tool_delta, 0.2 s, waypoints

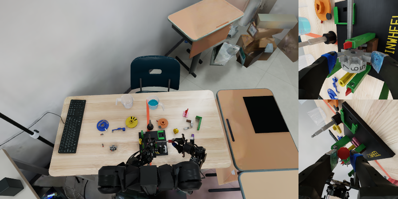R 134 1154 349, -71 49 51, 8 77 -63, 18. L 3 1157 334, 17 79 58, 5 58 -81, 56. Camera 1242, -1 87 50, 100 2 0

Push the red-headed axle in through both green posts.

R500500500500500500486 L510499498500503499486
